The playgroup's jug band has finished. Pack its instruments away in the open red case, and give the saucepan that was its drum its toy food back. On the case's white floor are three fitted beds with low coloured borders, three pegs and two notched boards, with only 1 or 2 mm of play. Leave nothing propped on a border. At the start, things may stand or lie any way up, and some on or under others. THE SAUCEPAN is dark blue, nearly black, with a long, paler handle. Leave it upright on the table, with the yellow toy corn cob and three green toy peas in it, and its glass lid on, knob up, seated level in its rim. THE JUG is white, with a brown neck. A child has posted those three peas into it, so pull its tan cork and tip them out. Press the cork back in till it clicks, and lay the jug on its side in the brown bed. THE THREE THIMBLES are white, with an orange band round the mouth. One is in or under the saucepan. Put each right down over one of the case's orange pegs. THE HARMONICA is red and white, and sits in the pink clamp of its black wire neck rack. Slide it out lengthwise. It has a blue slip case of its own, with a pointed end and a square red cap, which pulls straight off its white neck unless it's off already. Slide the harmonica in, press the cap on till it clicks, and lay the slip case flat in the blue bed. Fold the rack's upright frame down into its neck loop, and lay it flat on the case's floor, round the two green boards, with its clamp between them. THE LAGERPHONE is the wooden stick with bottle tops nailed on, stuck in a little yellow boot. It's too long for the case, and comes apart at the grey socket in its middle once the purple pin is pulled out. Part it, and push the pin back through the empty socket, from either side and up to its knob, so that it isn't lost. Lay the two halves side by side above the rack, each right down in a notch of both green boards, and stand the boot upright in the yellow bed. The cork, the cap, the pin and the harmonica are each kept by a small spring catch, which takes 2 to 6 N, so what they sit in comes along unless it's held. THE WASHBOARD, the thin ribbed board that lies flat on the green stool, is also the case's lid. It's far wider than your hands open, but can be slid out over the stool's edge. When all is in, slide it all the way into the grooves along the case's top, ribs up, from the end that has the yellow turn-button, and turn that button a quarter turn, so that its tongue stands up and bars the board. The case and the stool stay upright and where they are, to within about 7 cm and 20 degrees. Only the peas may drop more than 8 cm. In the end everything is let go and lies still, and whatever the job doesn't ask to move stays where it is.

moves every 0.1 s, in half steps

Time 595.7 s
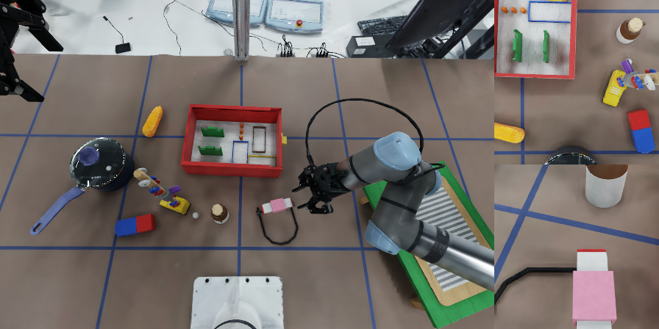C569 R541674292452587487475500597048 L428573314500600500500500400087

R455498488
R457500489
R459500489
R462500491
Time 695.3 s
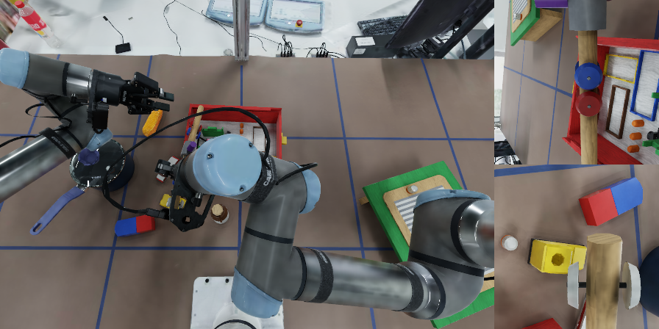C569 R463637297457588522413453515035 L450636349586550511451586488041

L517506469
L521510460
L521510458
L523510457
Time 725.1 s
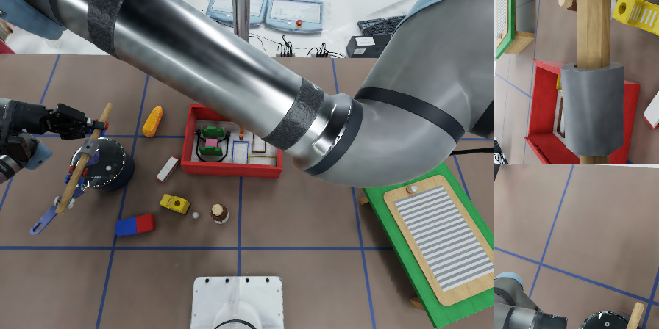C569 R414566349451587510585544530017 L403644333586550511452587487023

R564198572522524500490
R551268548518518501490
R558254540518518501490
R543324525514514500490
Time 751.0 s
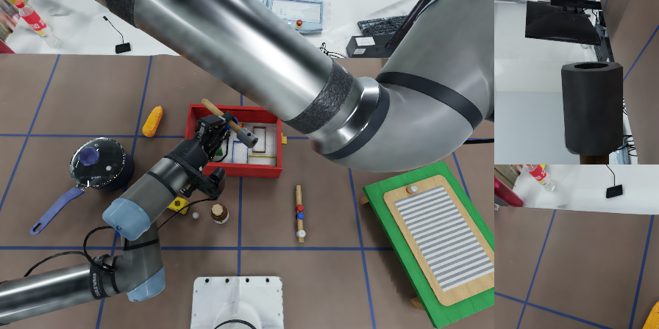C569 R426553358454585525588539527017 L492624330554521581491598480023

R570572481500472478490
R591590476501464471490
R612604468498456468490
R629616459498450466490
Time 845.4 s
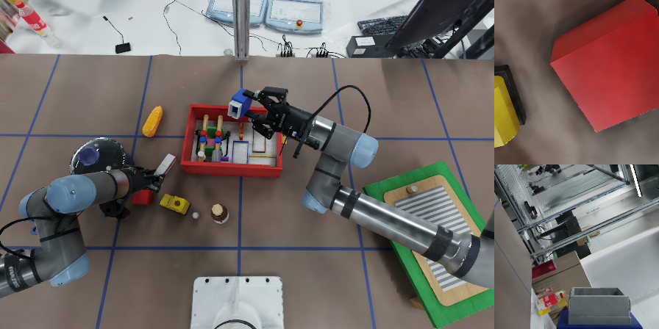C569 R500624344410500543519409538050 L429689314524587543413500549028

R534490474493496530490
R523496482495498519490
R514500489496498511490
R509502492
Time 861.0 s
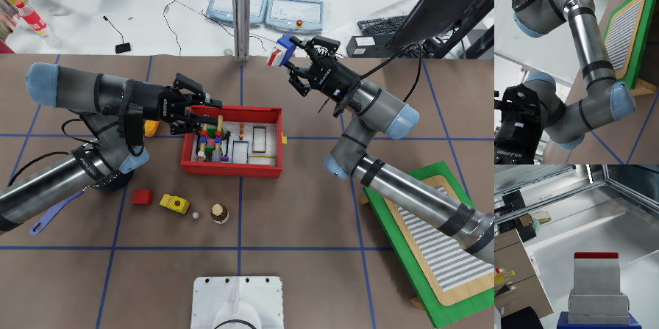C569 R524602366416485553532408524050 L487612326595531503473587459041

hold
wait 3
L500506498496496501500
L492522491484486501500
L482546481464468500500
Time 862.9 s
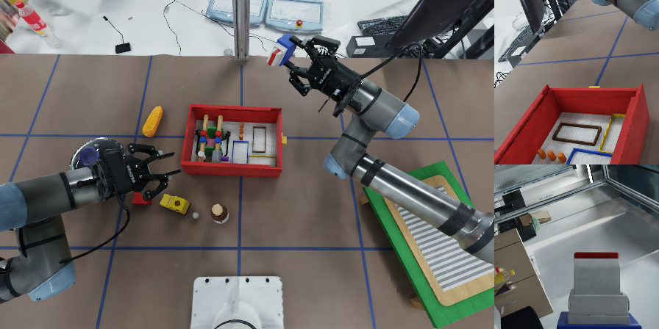C569 R524603366416485553531408524050 L457640307570554548536531412041

L489500496498494500500
L494500499
L496498499
hold
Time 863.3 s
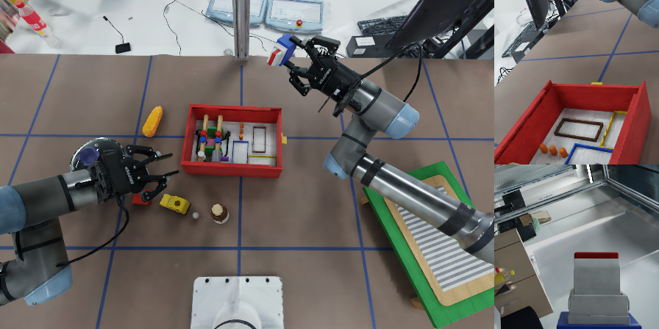C569 R524603366416485553531408524050 L456641306569554548538530413041

hold
hold
L500502500498498500500
L498512498494494501500
L493526493488488500500
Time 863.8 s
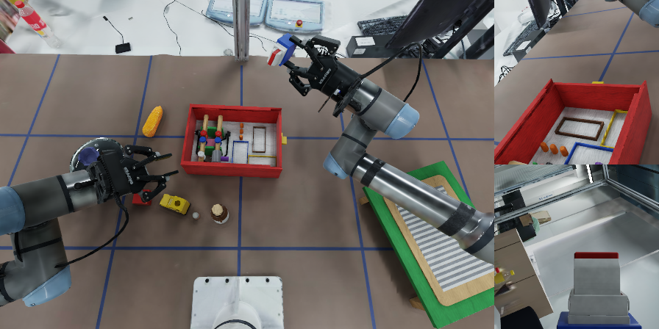C569 R524602366416485553531408524050 L456641306568555549539530413041

L488544488480480502500
L480560481472472501500
L471576475466464502500
L464590468460456503500
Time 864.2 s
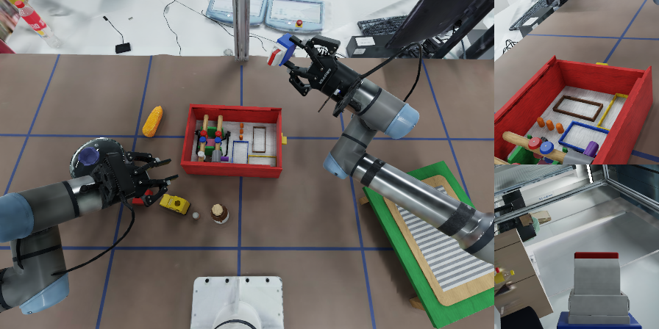C569 R524602366416485553531408524050 L454646305564559550546522414041

L455600461458448503500
L445608453456442504500
L438614446456436504500
L429614442458432505500
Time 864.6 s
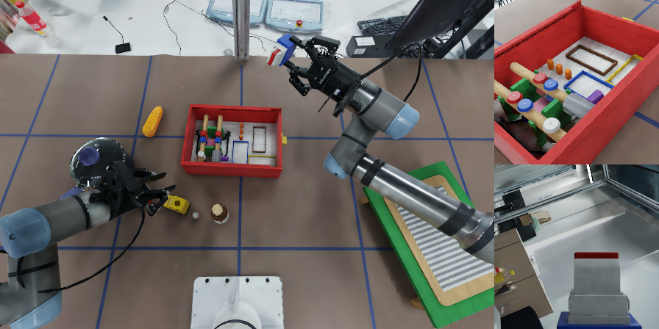C569 R524602366416485553531408524050 L447660299550570551567507426041

L422612437462428505500
L415608434467426506500
L410600431473426507500
L408592431479428506500
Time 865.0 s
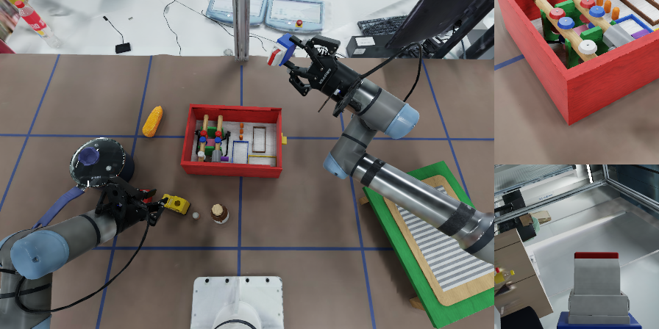C569 R524602366416485553531408524050 L437673291532579552586499449041

L408582431483432505500
L411570435489436506500
L416560438493440505500
L421550443497446505500
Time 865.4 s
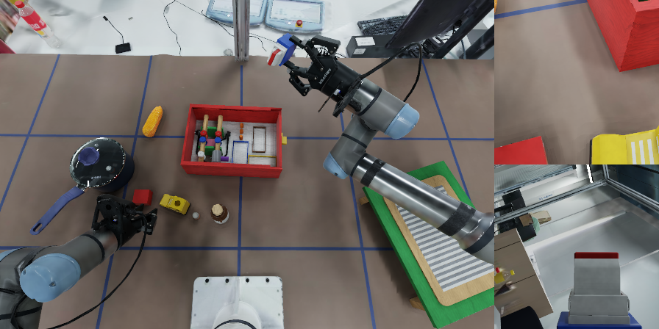C569 R524603366416485553531408524050 L428681284517583553596498472041

L428540448500452502500
L435532455502458502500
L445524463504466501500
L456518471504474501500
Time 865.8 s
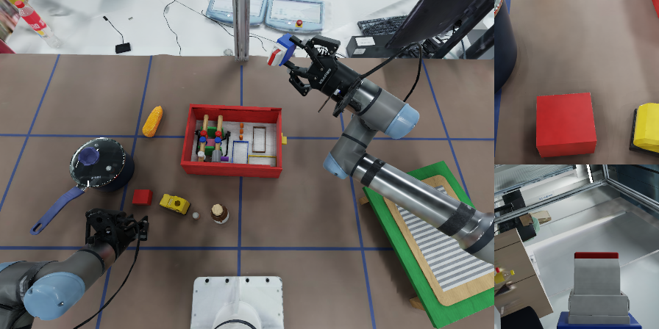C569 R524603366416485553531408524050 L419686277504583556600500493041

L470512479504482501500
L481508487502488500500
L490504492502494500500
L495502497
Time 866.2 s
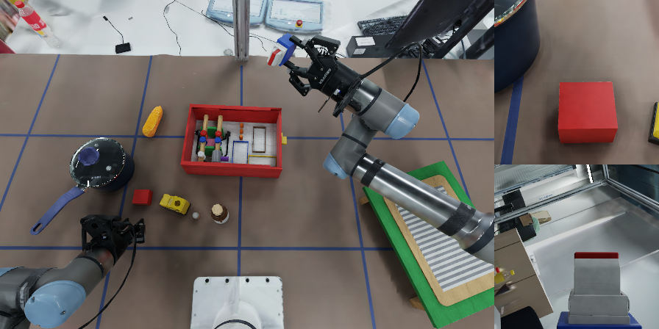C569 R524603366416485553531408524050 L416688276501582557600500499041

hold
hold
hold
hold
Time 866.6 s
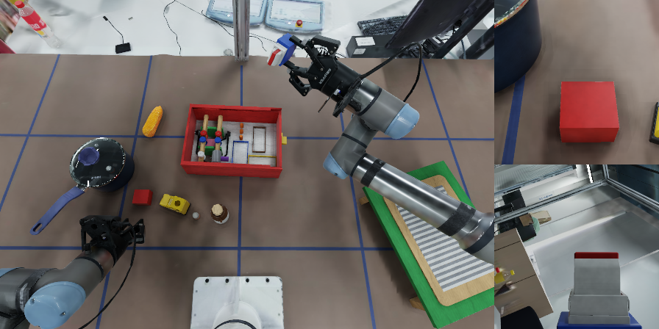C569 R524603366416485553531408524050 L416688275501582557600500499041

L500500512500500500522
L500500524500500500522
L500500535500500500522
L500500545500500500522
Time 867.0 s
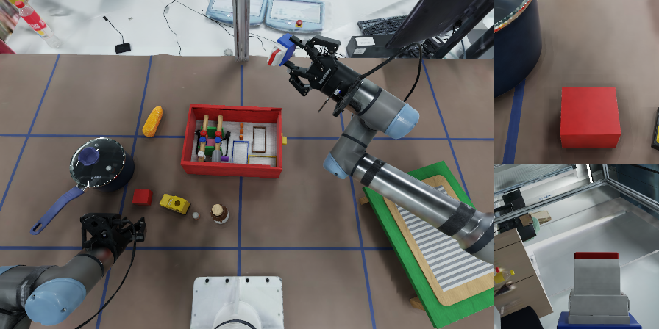C569 R524603366416485553531408524050 L416688277501582557600500499056

L502500546500500500514
L501500549
L503500548
L503502548
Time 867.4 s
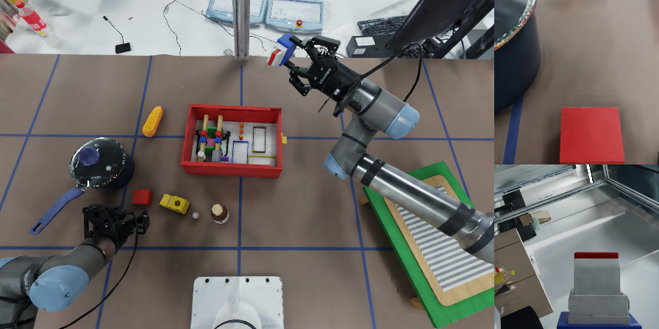C569 R524603366416485553531408524050 L416688283501582557600500499063

L502502546
L502502544
L502502532
L501506528
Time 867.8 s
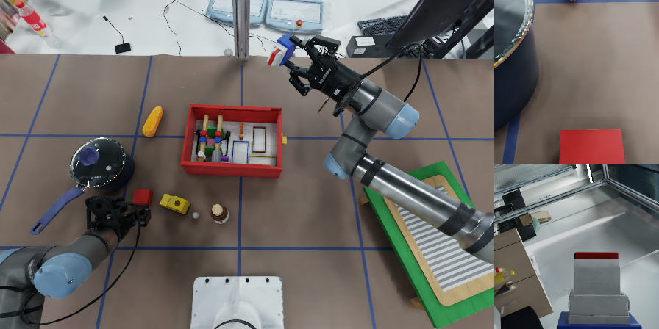C569 R524603366416485553531408524050 L416688288501582557600500499063

L502510524
L502514522
L502516520
L502516520
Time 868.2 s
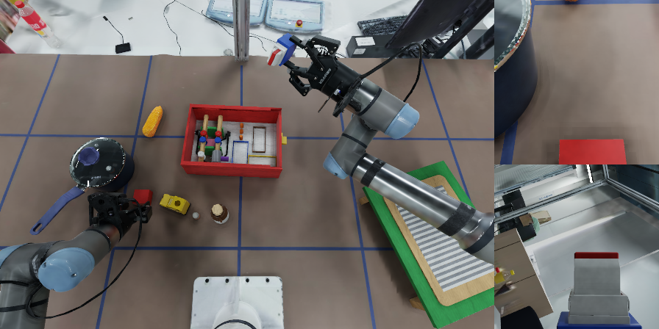C569 R524603366416485553531408524050 L416689290501582557600500499063

L501516518
L501512516
L500512514
L502512512
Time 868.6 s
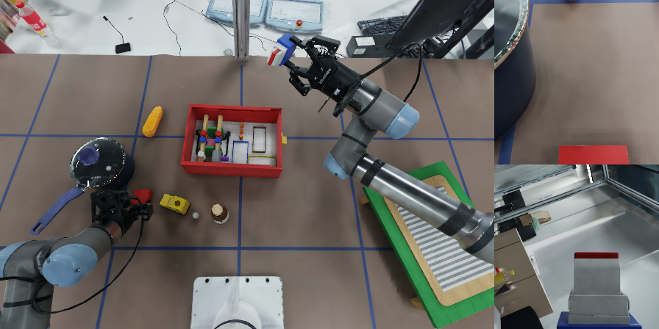C569 R524603366416485553531408524050 L416691292501582557600500499063

L502510510
L502510510
L502510510
L502508510
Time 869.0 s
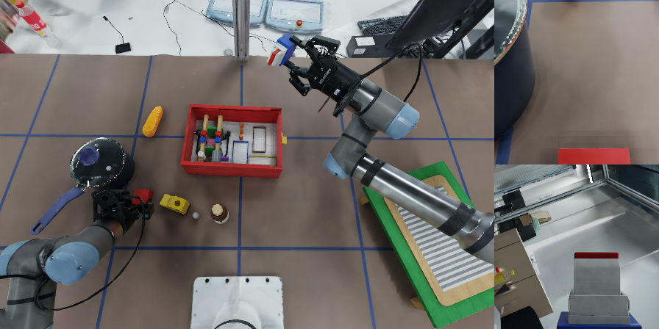C569 R524603366416485553531408524050 L416692293501582557600500499063

L501508508
L501508508
L501508508
L501508508
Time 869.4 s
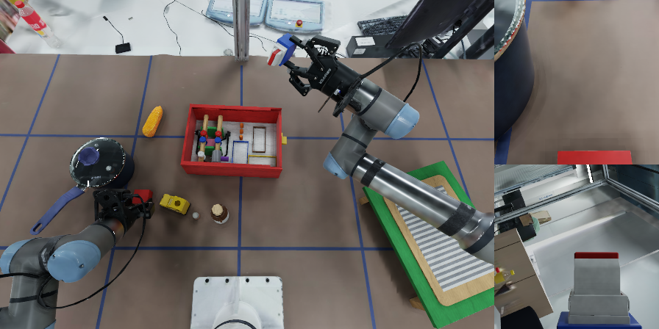C569 R524603366416485553531408524050 L416693294501582557600500499063

L501506508
L501506508
L501506508
L501506506
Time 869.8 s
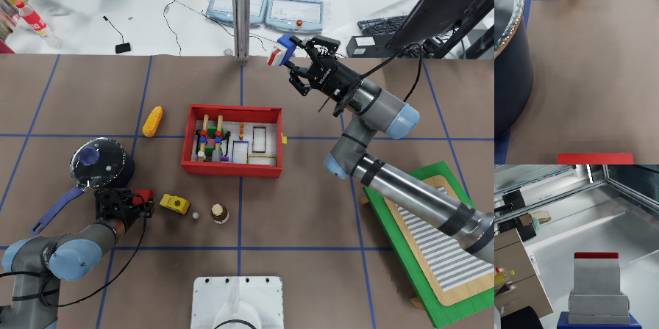C569 R524603366416485553531408524050 L416694294501582557600500499063

L501506506
L501506506
L501504506
L503504506
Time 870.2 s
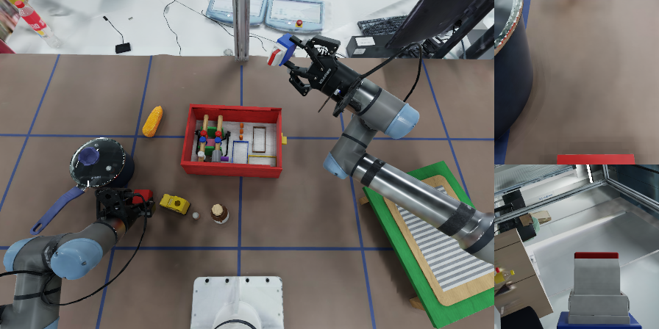C569 R524603366416485553531408524050 L416695295501582557600500499063

L503502504
hold
hold
hold
L500500502500500500460
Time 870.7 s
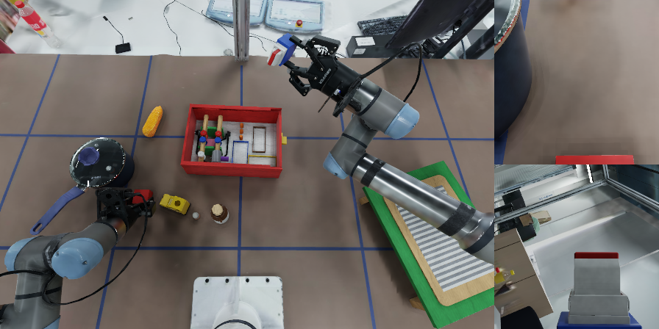C569 R524603366416485553531408524050 L416695295501582557600500499063

L500500502500500500460
L500500502500500500460
hold
L500500500500500500460
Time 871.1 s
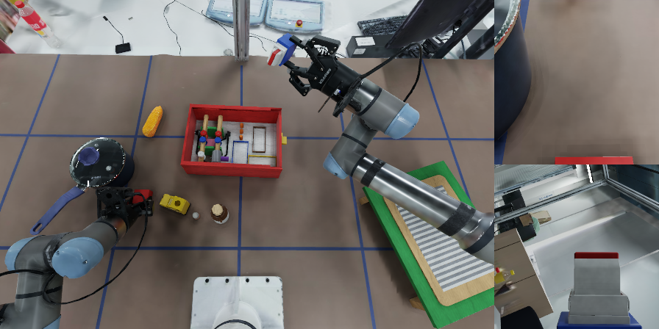C569 R524603366416485553531408524050 L416695295501582557600500499050

L500500498500500500460
L500500498500500500460
L500488498500500500460
L500476498
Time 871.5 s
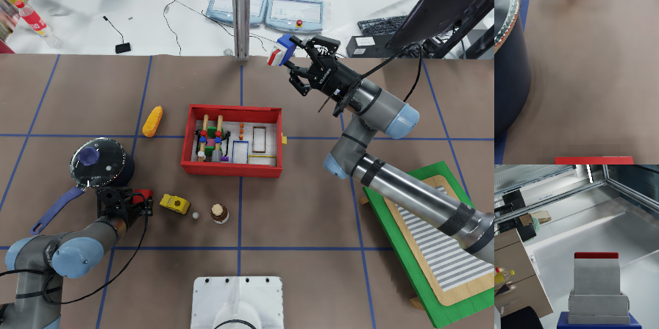C569 R524603366416485553531408524050 L416695295501582557600500499049

L500464498
L500456500
L498452500
L498462500
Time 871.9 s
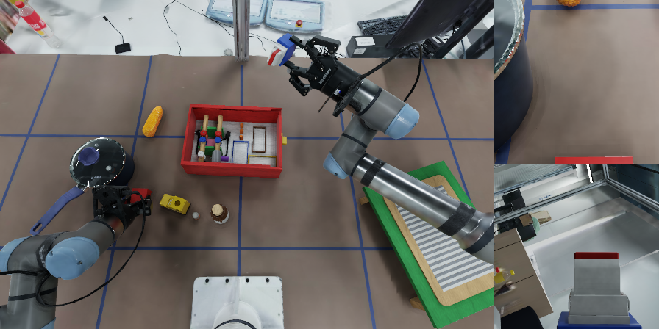C569 R524603366416485553531408524050 L416691295501582557600500499049

L498472500
L498484500
L498490500
L498494500
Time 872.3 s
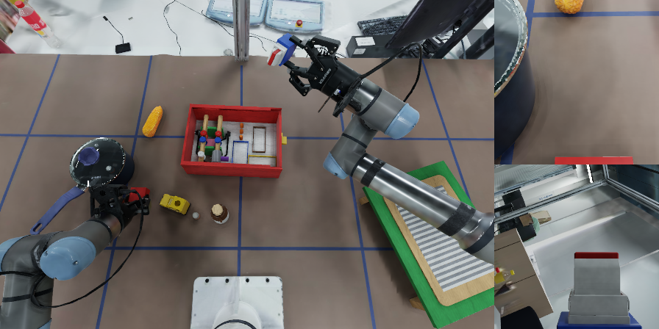C569 R524603366416485553531408524050 L416688295501582557600500499049

hold
hold
hold
R470524467492494503490
R403578389473480507490
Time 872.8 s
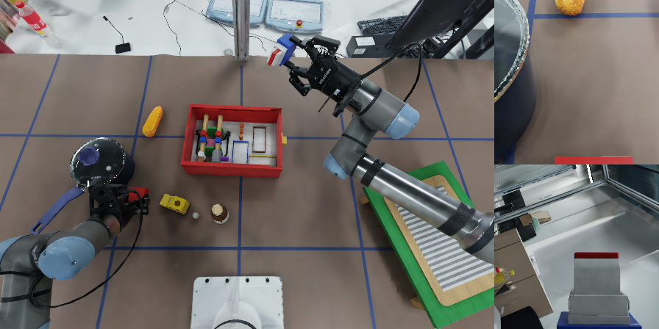C569 R524603365416485553532408525050 L416687295501582557600500499049

R339626305455466510490
R354616319457470510490
R362608319459470509490
R408572372472480505490
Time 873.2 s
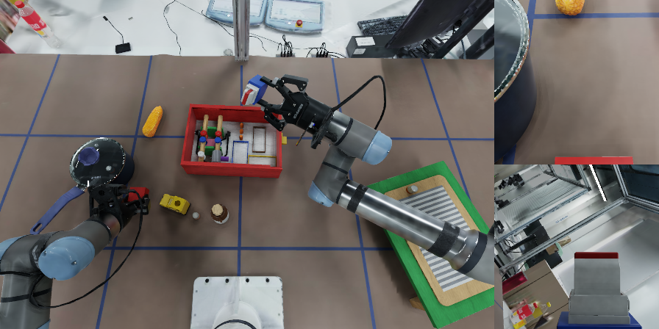C569 R507616345411490544531415543050 L416687295501582557600500499049

R442546415482486503490
R467526451490492502490
R483514473494496501490
R491508485
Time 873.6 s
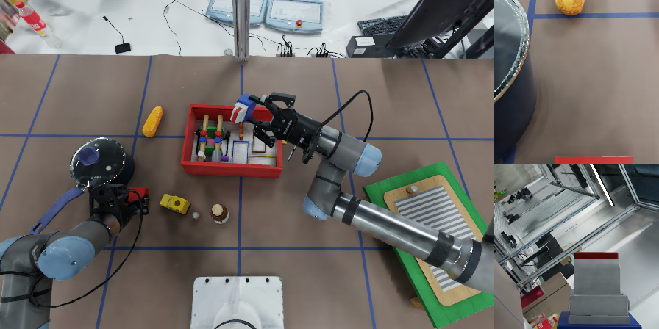C569 R502621338409491541530418549050 L416687295501582557600500499049

R494504491
R497502496
hold
hold
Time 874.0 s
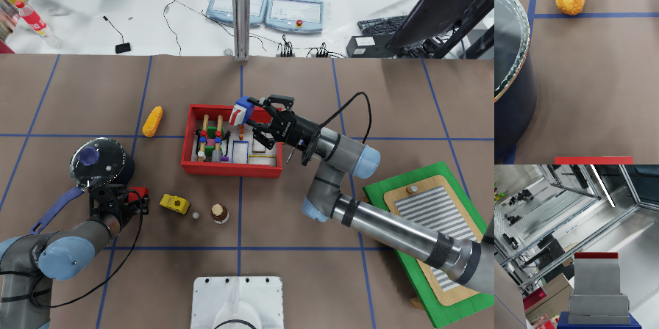C569 R501621337409492541530419550050 L416687295501582557600500499049

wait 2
L509498503499496496490
L532492510495490483490
L569480524489480461490
L613458541481470438490
L660428557472462414490
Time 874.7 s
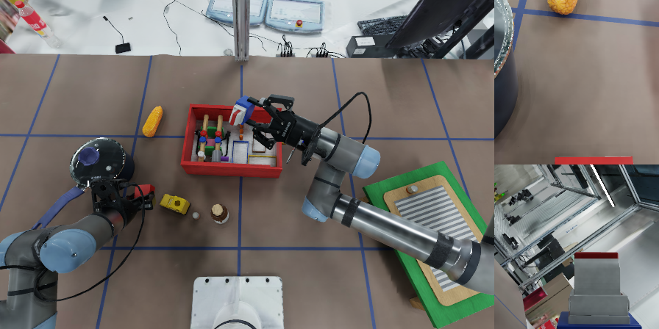C569 R501621337409492541530419550050 L423685297508584554599486507049

L700386572465458395490
L730340581456460380490
L682360565465470405490
L688322564462478399490
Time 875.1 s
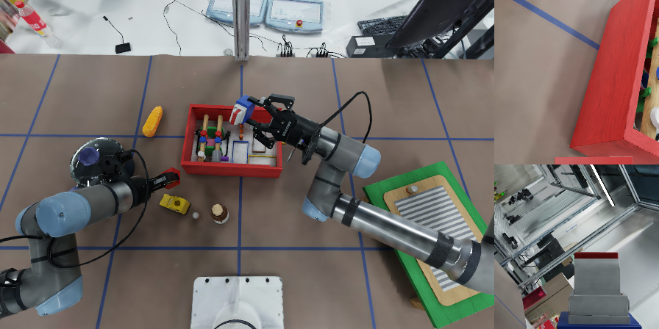C569 R501621337409492541530419550050 L447670306537581545581448527049

L683284559457486398490
L642320546468492420490
L641282540463500417490
L629258528463510419490
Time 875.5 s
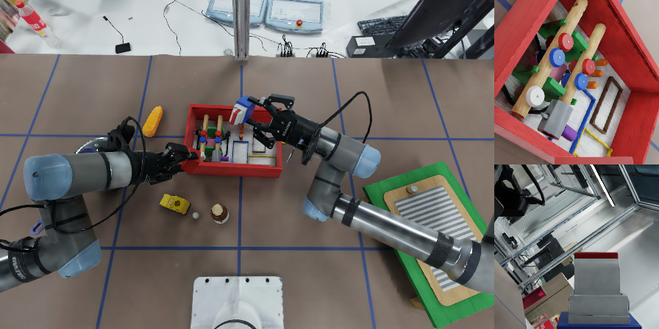C569 R501621337409492541530419550050 L467647312564568536556427540049

L597302517470510436490
L587286507471518438490
L568288494472522444490
L554292486473526450490
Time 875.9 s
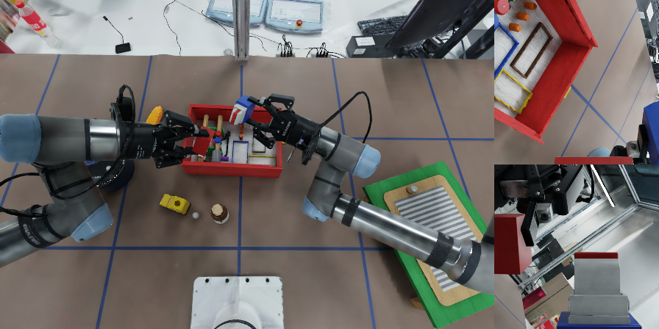C569 R501621337409492541530419550050 L479621314582552523537420547049

L537314481477526459490
L523356480483522471490
L512406486489516484490
L505446491494510491490
